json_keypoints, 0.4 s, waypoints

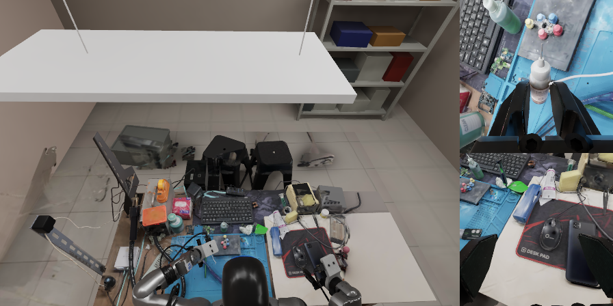R 161 -276 188, 75 32 -58, 36 -93 -5, 82. L 276 132 77, 50 -35 -79, -85 -36 -38, 18. Camera -96 58 1098, 68 -4 -73, -4 -100 1
{"right": {"points": [71.2, -313.9, 257.2, 142.7, -228.1, 190.0, 179.3, -323.0, 185.0]}, "left": {"points": [215.5, 174.3, 172.2, 259.4, 125.6, 69.9, 291.9, 139.2, 84.5]}}

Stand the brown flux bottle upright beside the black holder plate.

{"left": {"points": [245.8, 106.3, 156.2, 320.8, 57.1, 75.8, 333.3, 71.8, 81.0]}}
